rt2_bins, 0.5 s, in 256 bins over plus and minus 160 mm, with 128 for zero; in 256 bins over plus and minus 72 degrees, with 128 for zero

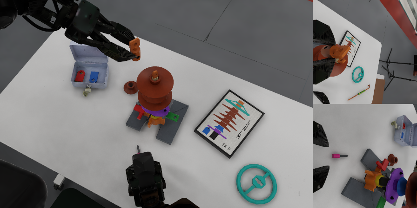R 355 -53 60, 52 47 -71, 67 -74 0, 39. L 529 61 346, 26 -77 -58, -95 -32 0, 24. Camera 157 -213 954, 40 22 -89, 49 -87 0

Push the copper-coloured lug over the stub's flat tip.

0 128 128 128 128 128 128 152 122 90 128 127 127 127 225
